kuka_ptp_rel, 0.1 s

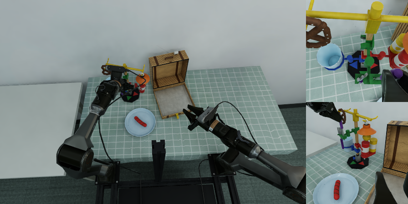R joints 41 42 -18 -8 -10 7, 204 -116 263, 75 65 -13, 64 -76 -8, 25. L joints -20 81 -71 10 41 -13, 376 179 272, 70 -14 -69, -24 -97 -4, 10. Camera -155 49 981, 50 -1 -87, -7 -100 -2

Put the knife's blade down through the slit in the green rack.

R: GRIP(26.6)
L: PTP_REL {A1 -0.06, A2 0.11, A3 0.61, A4 0.24, A5 -0.69, A6 -0.31}
L: GRIP(0.0)
